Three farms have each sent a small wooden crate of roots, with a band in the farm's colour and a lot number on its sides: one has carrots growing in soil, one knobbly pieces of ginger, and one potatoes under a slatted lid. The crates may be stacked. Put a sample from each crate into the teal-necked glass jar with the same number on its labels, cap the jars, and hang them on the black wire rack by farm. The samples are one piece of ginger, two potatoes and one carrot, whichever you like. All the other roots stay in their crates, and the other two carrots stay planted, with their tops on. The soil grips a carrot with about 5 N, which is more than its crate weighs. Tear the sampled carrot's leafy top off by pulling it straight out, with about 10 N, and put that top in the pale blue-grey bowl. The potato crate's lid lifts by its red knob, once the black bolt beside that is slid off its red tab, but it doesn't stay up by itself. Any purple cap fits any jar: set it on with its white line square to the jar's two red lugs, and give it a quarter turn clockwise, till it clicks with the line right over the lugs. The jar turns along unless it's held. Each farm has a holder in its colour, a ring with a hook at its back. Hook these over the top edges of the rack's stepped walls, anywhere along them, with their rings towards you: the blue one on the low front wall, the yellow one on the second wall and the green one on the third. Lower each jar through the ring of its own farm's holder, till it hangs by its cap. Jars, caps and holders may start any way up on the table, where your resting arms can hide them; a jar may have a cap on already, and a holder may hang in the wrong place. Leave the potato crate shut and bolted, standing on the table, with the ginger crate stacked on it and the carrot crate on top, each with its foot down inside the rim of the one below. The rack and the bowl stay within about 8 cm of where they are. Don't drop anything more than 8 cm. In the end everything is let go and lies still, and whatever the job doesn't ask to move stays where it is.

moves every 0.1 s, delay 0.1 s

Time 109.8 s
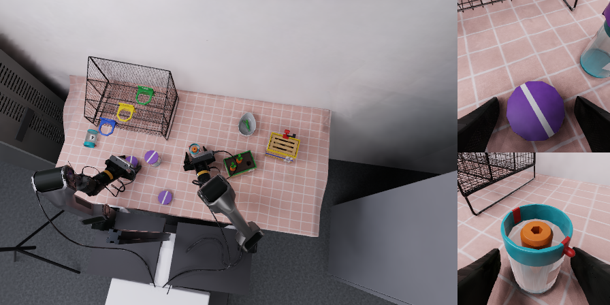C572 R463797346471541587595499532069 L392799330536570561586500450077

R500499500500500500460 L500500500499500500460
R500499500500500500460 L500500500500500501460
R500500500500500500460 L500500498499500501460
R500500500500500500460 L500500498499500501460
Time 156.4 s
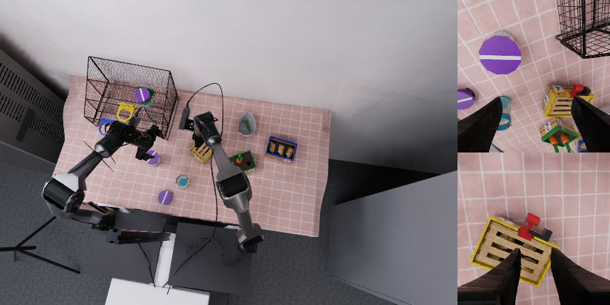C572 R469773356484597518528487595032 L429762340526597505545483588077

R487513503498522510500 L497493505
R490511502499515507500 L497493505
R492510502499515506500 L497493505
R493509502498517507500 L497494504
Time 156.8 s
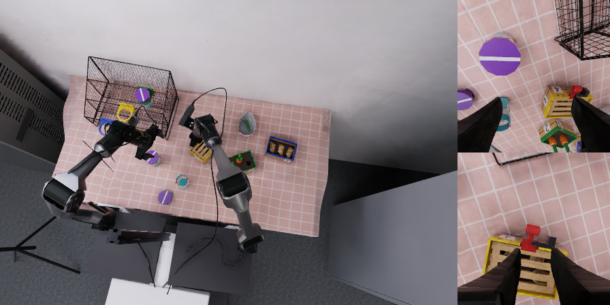C572 R467776357480596519547492588032 L429761341525597506544483588077

R493509502498518508500 L498496503
R493508502499517508500 L499497501
R494506501500511505500 L500498500
R496503501501506503500
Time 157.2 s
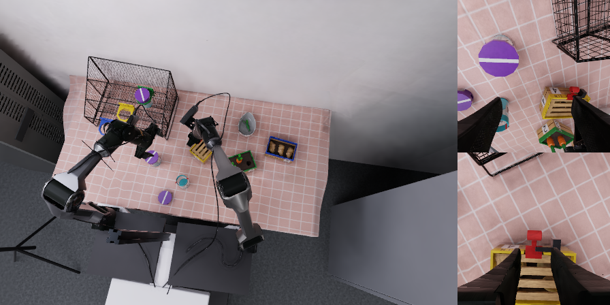C572 R466779357477595521562498578032 L428760341525597507544483588077

R496500501
R496499501
R497500501
R497500500
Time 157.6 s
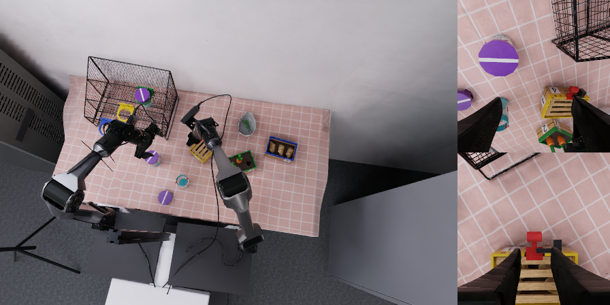C572 R466779357476595521564498577032 L428760341525597507544482588077

R497500500
hold
hold
hold
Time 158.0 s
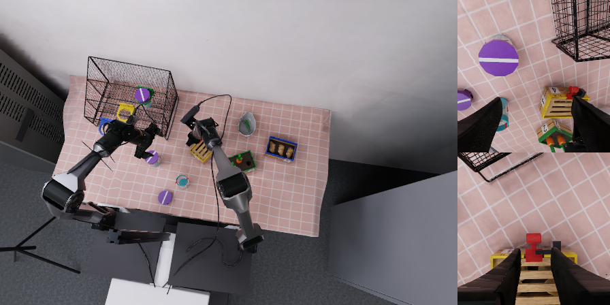C572 R465779357476594523564498577032 L428760341525597507544482588077

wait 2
R498508501
R496516502499499499500
R494522503
R494526503
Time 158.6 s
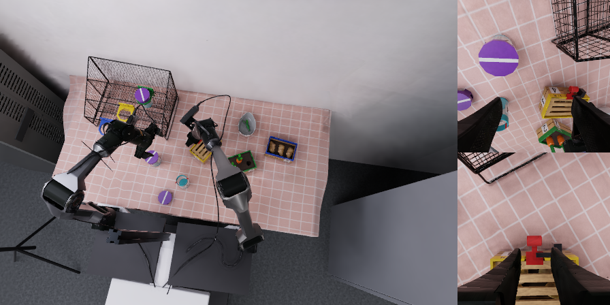C572 R464781358476594523564498577032 L428760341525597507544482588077

R496520503
R497517503
R498516502
R497516502
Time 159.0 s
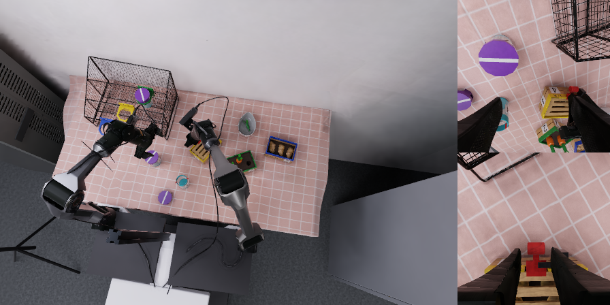C572 R463786359476594523564498577032 L428760341525597507544482588077

R498515501
R499512501
R499511501
R498512501
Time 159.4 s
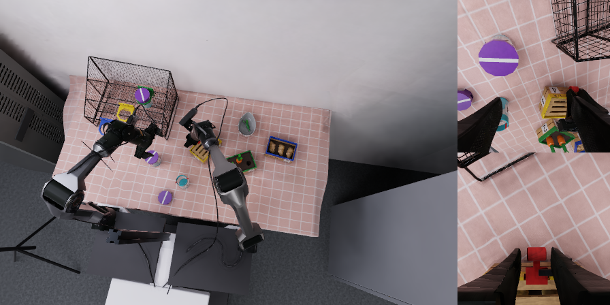C572 R462788359476594522564498577032 L428760341525597507544482588077

R498514502
R498511501
R499508501
R500505501
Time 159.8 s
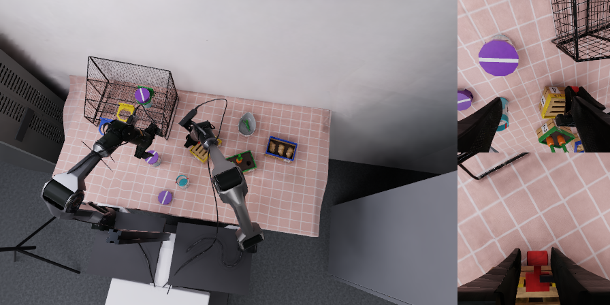C572 R462791360476595522564498577032 L428760341525597507544482588077

R500505501
R500505500
R500505501
R500503501
hold
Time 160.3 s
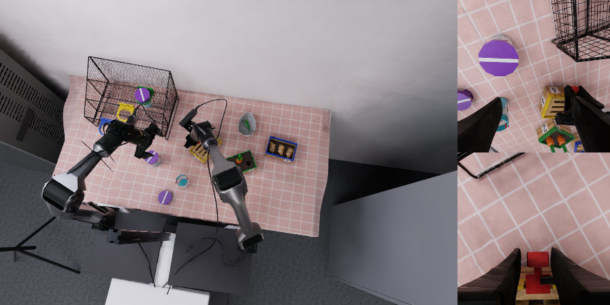C572 R462792359476595521564499577032 L428760341525597507544482588077

hold
hold
hold
hold
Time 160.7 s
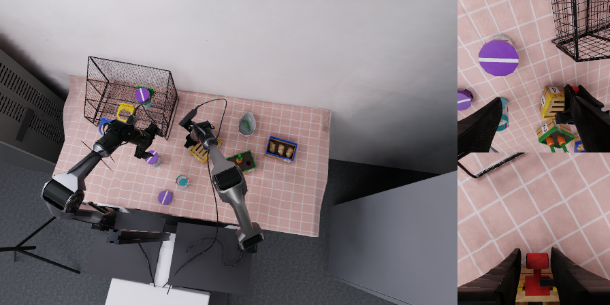C572 R462792360476595522564498577032 L428760341525597507544482588077

hold
R500501499500500500540
R500501499500500500540
R500500499500500500531
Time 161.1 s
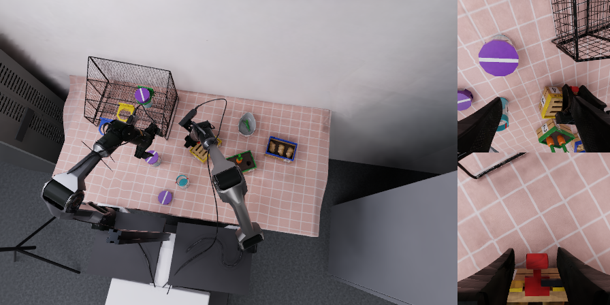C572 R462792360476595522564498577069 L428760341525597507544482588077

R500501499500500500511
hold
hold
hold
